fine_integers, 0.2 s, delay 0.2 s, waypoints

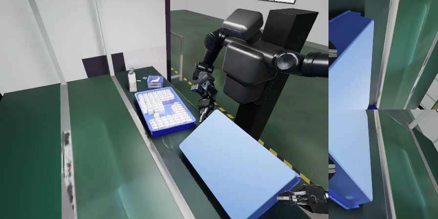R 271 48 169, 62 59 -52, 31 -79 -53, 0. L 270 521 173, 60 -60 -52, -32 -78 54, 0. Camera 786 616 801, -35 -72 -60, -90 44 0
27096,4759,16853,-22854,-1040,-9680,0,26957,52131,17322,22835,-1199,9493,0

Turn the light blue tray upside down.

26199,5201,13853,-23680,15,-6763,33,26515,51233,13322,23634,-182,6691,0
